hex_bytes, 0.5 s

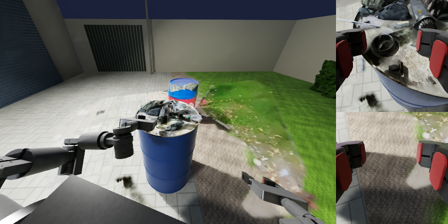R 592 801 416, 25 66 71, 95 -2 -32, 106. L -160 526 700, 3 54 84, 98 13 -12, 106. Base. Head 18 33. Camera 1470, 0 54 84, 100 0 0

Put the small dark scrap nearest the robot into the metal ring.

77D8018437F67E07FA0007039955ACA8C49F7BF0068027FD7EF800800
